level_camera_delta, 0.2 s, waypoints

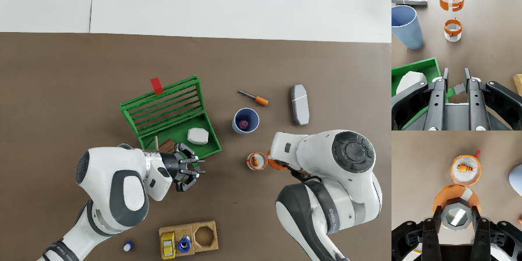R 277 755 38, 2 100 2, -48 0 88, 46. L 31 758 10, 73 69 1, 6 -5 -100, 27. Camera 875, 2 99 15, 100 -2 0

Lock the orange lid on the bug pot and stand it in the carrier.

R455497492499499502460 L536509511502502493501
